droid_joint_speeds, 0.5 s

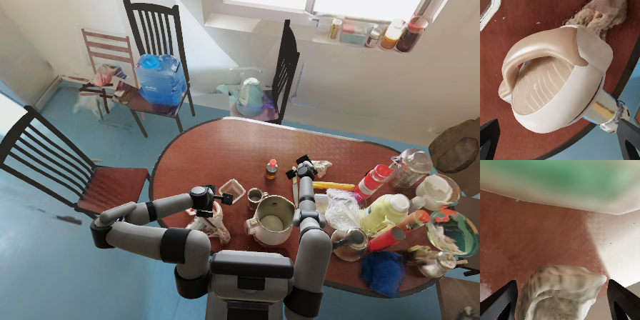R joints -24 3 4 -50 -119 -12 -45, 621 -307 29, 44 -36 -82, 84 48 24, 67. L joints -55 73 -75 -141 -6 58 -58, 303 184 204, -1 1 -100, -100 -1 1, 89. Camera -95 16 1287, 51 3 -86, 6 -100 -1

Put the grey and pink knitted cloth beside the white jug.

[-0.01, 0.00, 0.01, 0.01, 0.01, -0.01, 0.00, 0.32, 0.00, 0.00, 0.00, 0.00, 0.00, 0.00, 0.00, 0.01]
